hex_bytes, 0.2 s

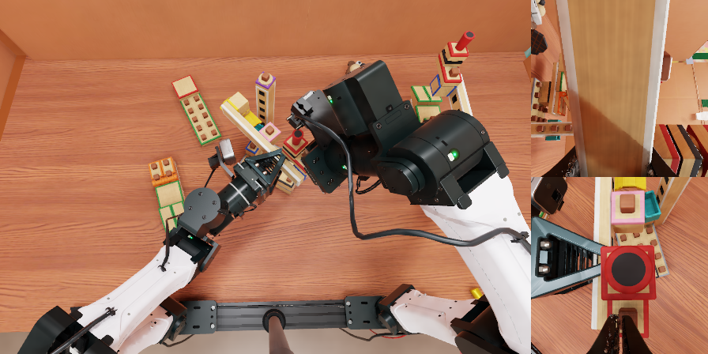R 74 471 208, -37 86 35, 73 4 68, 0. L 29 546 237, 73 -5 68, -4 -100 -3, 31. Camera 796, 0 94 34, 100 0 0

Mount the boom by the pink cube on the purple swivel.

7D980383A8017F8804FFF7FD87A8037A17FF804FFF
